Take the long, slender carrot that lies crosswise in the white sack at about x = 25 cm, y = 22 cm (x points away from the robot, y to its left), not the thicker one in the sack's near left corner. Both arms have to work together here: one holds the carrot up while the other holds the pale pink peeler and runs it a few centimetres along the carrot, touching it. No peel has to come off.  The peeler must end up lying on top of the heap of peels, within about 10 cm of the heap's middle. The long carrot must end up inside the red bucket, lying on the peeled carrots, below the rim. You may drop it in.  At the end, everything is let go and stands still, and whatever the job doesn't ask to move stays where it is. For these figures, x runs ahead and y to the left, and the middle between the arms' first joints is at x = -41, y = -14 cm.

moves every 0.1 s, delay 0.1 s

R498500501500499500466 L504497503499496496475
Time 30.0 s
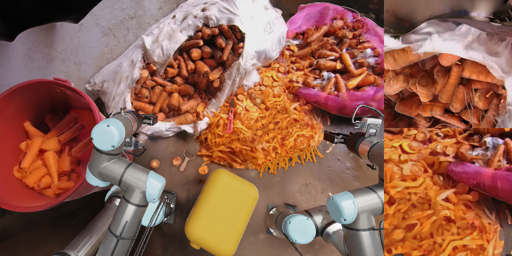C575 R638705300507588547600497491088 L451704320506588547401500512087

R496500502500499500466 L508494506499492493475
R491500504500498500466 L511490509498486488475
R487500507 L513487511497481484490
R484500508500497500481 L514486512496478481491
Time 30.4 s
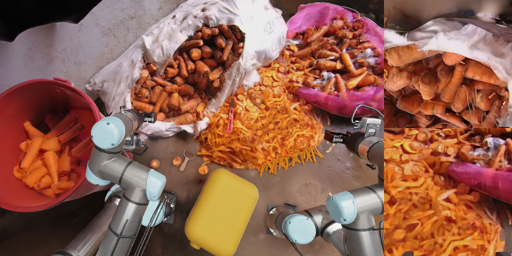C575 R636705300506588547600497493059 L452702321508588547400507504062

R483500509500497501495 L513486512495476480500
R482499510500497501500 L512486512495475479500
R482499510500497501500 L511486512495475479500
R482499510500497501500 L510486511495475479500
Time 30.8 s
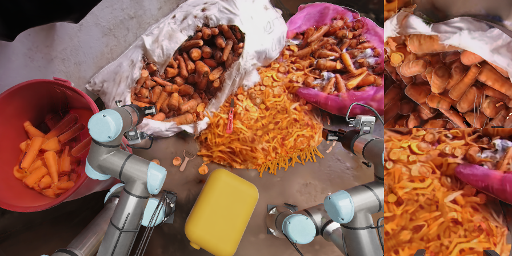C575 R633705302505588547600497495054 L455700324513588545403521486062

R481499510500497500500 L510486511494475479500
R481499510500497500500 L508485511494474478500
R481499510500497500500 L508485511494474478500
R482499510500497500500 L506485510493474478500
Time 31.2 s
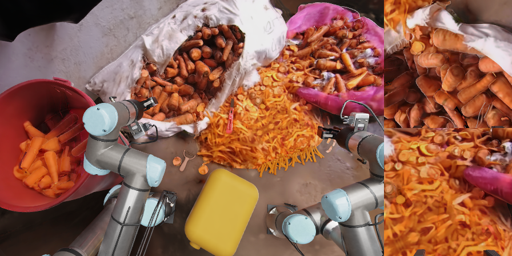C575 R628705305503588547600497498054 L458696327520588544415538462062

R482499510500497500500 L505485510493475478500
R482498510500497501500 L504485510493475478500
R482496510500497501500 L503484510493475478500
R486496508 L502488508495481484500
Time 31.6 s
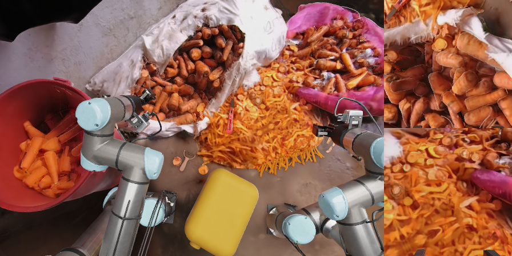C575 R624705307502588547600498500054 L459693329525586544431548446062

R485494507 L502487507494481484500
R485492508500498500500 L501487507494481483500
R484490508500497500500 L500486508493479481500
R483489509500497500500 L500485509493477480500
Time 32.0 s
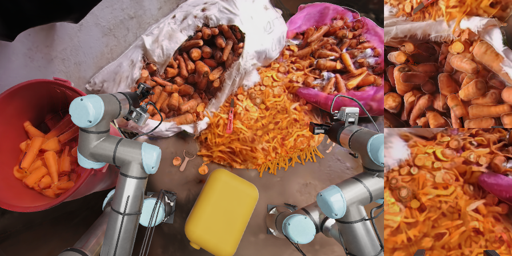C575 R621704309501588547600498502054 L459690331530585544449553433062

R482488509500497500500 L499484509492476479500
R482487509500497500500 L498483509492476478500
R482487510500497500500 L497483509491476478500
R482487510500497500500 L496482508491476478500
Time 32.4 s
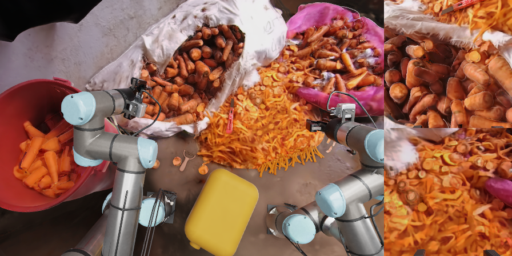C575 R616701311500588547600498504054 L459687333536582545473555421062

R486490508 L496486506493482483500
R490493505 L497490504495488488500
R495496503 L498494503497493493500
R497498501 L499496502499497497500
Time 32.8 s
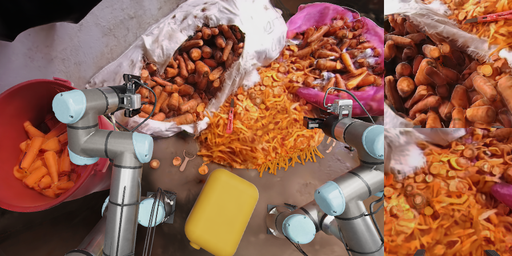C575 R613698313499588547600498506054 L458684334540579546494552415062

R499498501 L500498501
hold
hold
R497499503
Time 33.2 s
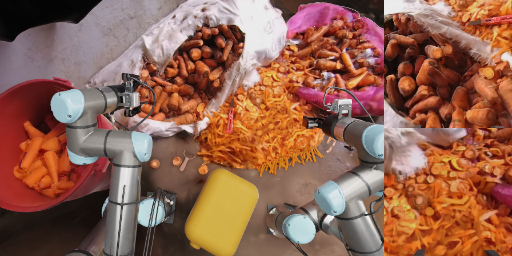C575 R613698313498588547600498507054 L458683334541579546497552414062

R488498512500497501500
R473497525499494501500
R455496542499490502500
R434498560498486502500
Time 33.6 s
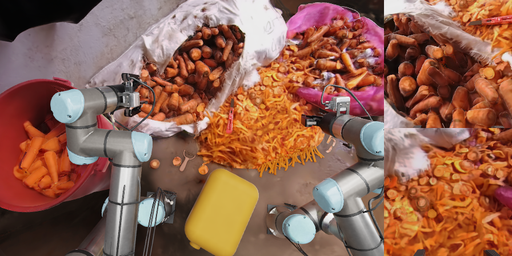C575 R610697316497588547600499508054 L458683335541579546497552414062

R413501576498483502500
R393508589498480502500
R412509571498484502500
R399517577498481502500
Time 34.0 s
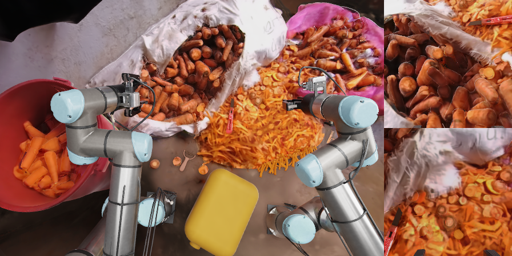C575 R591697333490589544598500521054 L458683334541579546496552415062

R384528583498479503500
R405525566499483502500
R387538573499480503500
R416531553499485502500
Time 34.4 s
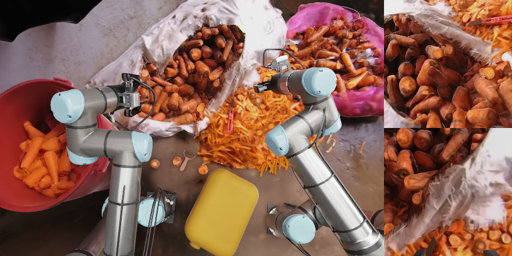C575 R567702352482589541593503536054 L458683334541579546496552415062

R396545560499482503500
R377561565499479503500
R397552552499482503500
R382568554499480503500
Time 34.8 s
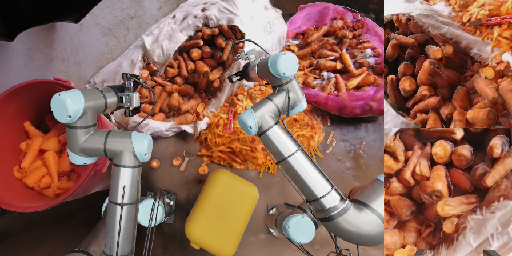C575 R542712367474589537587505549054 L458683334541579546496552415062

R413553537500485502500
R398569538500483503500
R388583536500481503500
R409570528500484503500
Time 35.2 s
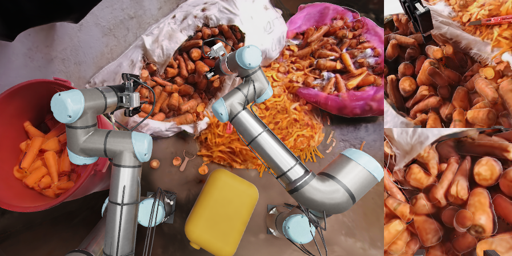C575 R518727378467589532579507561054 L458683334541579546496552415062

R402581525500483503500
R402587520500482503500
R424570514500486502500
R424574510500486503500
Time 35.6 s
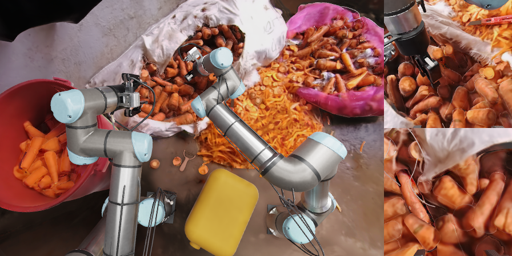C575 R494746385461588527569509572054 L458683334541579546496552415062

R432571506500487502500
R439566503500488502500
R452553501500490502500
R468537500500493501500
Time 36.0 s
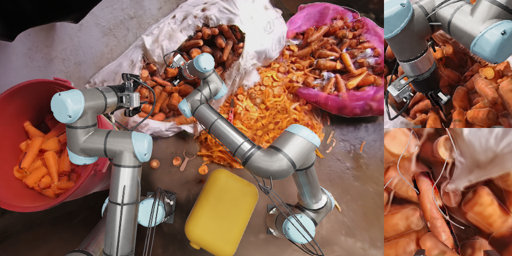C575 R477763387456587522560510579054 L458683334541579546496552415062

R481522500500496501500
R490512500
R495506500
R498503500
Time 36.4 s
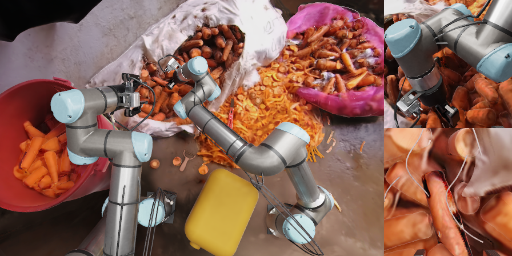C575 R471770387455587520557510582054 L458683334541579546496552415062

hold
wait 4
R498504501 L498496502498495495500
R496508502 L497493503496490491500
R494513503 L495489505494485486500
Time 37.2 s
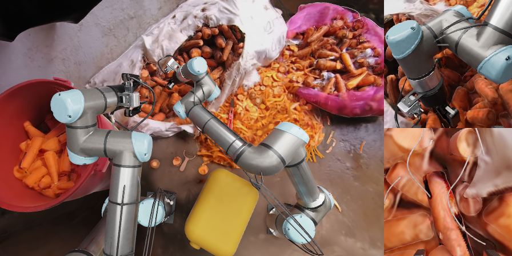C575 R470770387455587520556511582054 L458683335541579546498551414062

R491515504 L493485506492482482500
R492513503 L494487505494485485500
R492513504 L493487505493485484500
R492513504 L493487505493485485500
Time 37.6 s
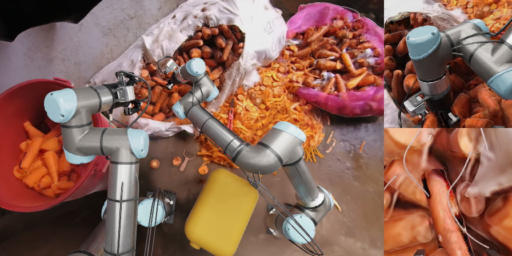C575 R469774388455587520556511582054 L457680336545576547515545412062

R493512504 L494488504494487486500
R493512504 L493487504494487486500
R493511503 L493488504494487486500
R494511503 L493488504494488487500
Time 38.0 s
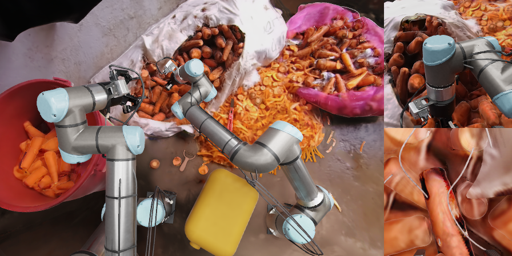C575 R467777389455587520556511582054 L455678337548573548530538412062

R494509503 L494490503495489489500
R495509503 L494490503495490490500
R495508502 L494491503496491490500
R495508502 L494491502496492491500
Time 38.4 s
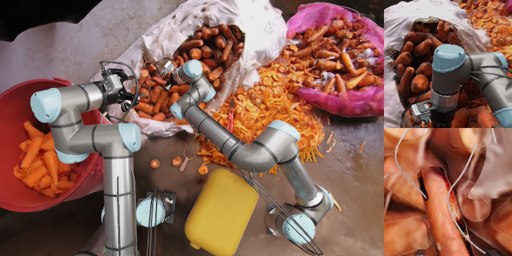C575 R466779389455587520556511582054 L454675338551571549542530414062

R496507502 L495492502497493492500
R496506502 L495493502497494493500
R496506502 L496493502497494493500
R497505502 L496494502497494493500
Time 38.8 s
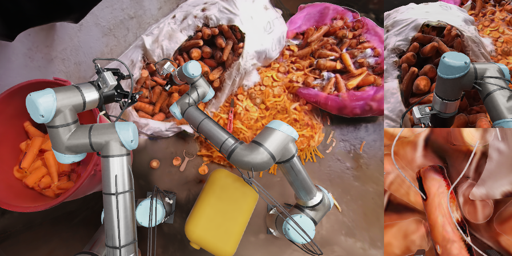C575 R465781390455587520556511582054 L452674338553568550549524416062

R497505502 L496494501497495494500
R497503501 L497495501498496495500
R497503501500500500495 L497495501498496496500
R498503501500500500495 L497496501498497496500
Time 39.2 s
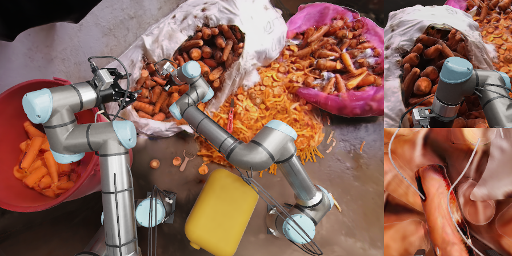C575 R464783390455587520556511582054 L451673338554567551554519418062

R498503501500500500495 L497495501498497496500
R498503501 L497495501498497496500
R499504501 L498496501498497496500
R498504501 L498496501499497497500
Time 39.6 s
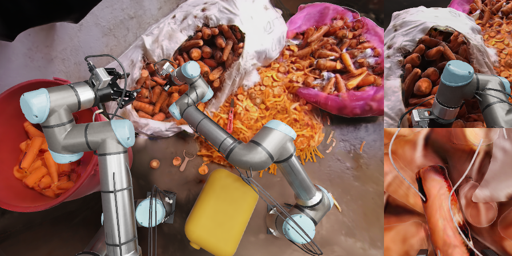C575 R463783390454587520556511582049 L451672339555566551556516419062

R498504501 L498496501499497497500
R499505501 L497496501499497497500
R499504501 L497496501499497497500
R499504501 L497496501498497497500
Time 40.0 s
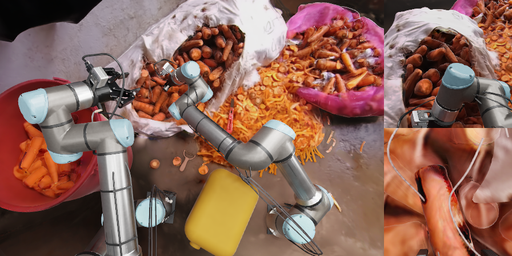C575 R463784391454587520556511582049 L450671339555565552559513420062

R499504501 L497496501498497496500
R499504501499501500460 L498496500499497497500
R499504501499501500460 L498497500499497497500
R499503501499501500460 L499498500
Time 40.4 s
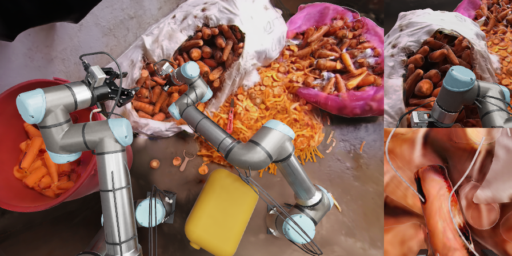C575 R463784391454587520556511582049 L449670339556565552561511422062

R500503500
R500503500
R500503500
R500503500
